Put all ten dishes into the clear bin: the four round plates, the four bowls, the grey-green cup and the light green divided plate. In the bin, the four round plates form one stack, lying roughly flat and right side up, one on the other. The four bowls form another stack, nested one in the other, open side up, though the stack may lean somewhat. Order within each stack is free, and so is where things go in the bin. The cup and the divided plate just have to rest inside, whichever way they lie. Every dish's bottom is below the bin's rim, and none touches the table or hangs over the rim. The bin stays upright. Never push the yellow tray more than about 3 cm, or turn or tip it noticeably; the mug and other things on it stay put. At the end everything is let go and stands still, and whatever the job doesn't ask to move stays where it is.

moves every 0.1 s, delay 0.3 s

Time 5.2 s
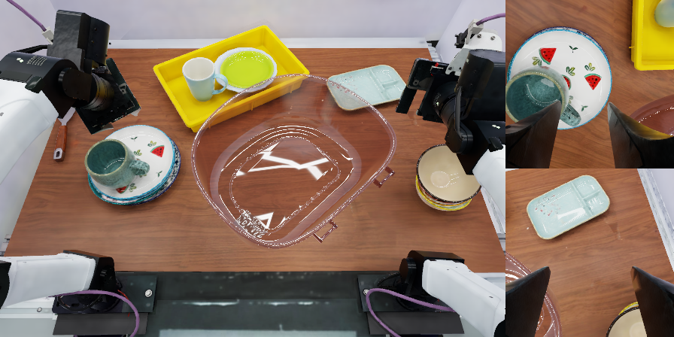C559 R586627368518542589598502479087 L430632360480583552584487553043

L492526483479483492500
L497517483487490494500
L500508487493493496500
L500504490495495497500
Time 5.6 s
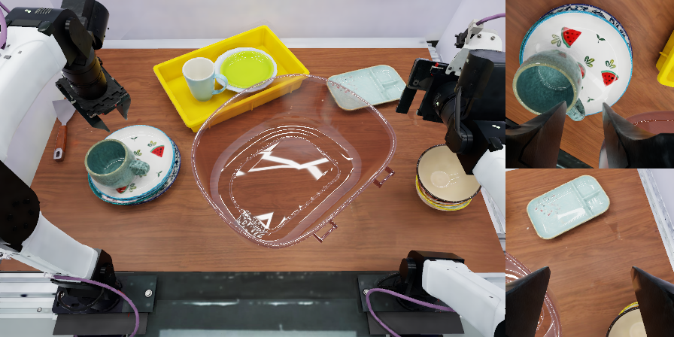C559 R586627368518542589598502479087 L425639360478595523569498573038

L499503491495496498500
L499503491495497499500
L498503491495497499500
L498502492496498499500
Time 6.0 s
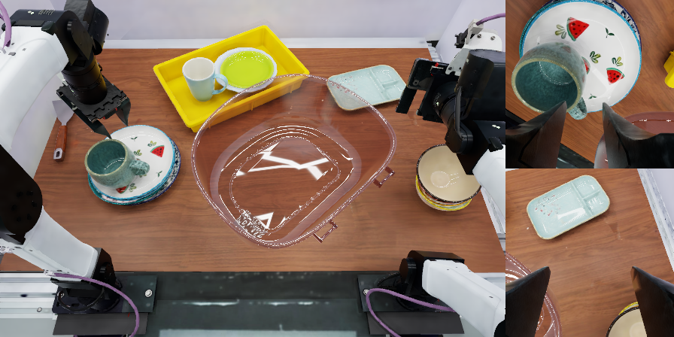C559 R586627368518542589598502479087 L425640359480596520566498575038

L499501495
L500500497
hold
hold
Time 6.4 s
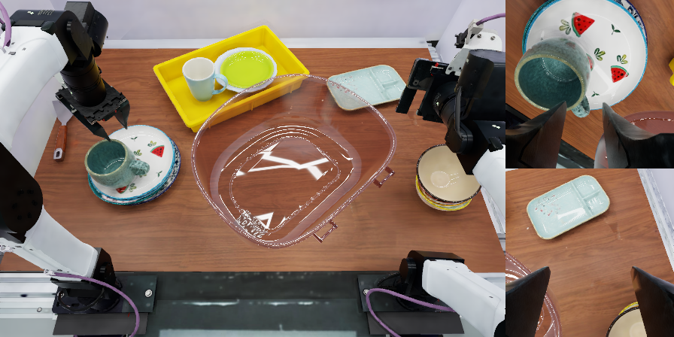C559 R586627368518542589598502479087 L425641357481597515565501576038

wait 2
L500515502
L501531503
L501542503
L501542508504500500500
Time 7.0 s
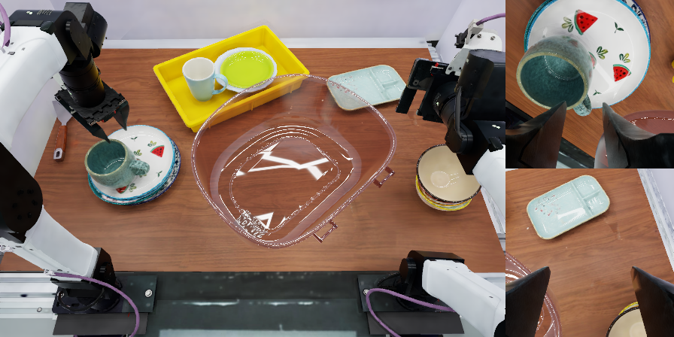C559 R586627368518542589598502479087 L425641356481597514564501577038

L501533514507500500500
L501527516508500500500
L501515516507500500500
L501508515506500500500
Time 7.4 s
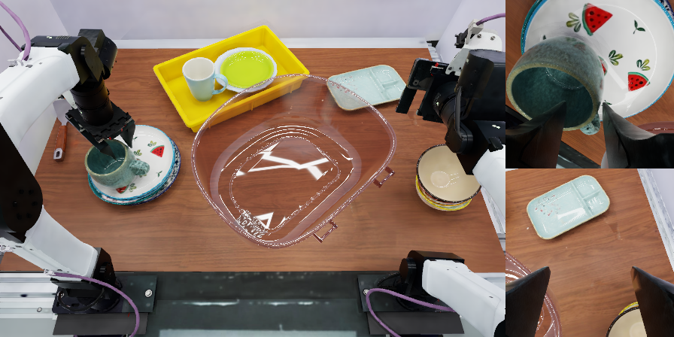C559 R586627368518542589598502479087 L425655353481598509564505576038

L501502513505500501500
L501500510505500501500
L501500508504500501463
L501499507504501501463
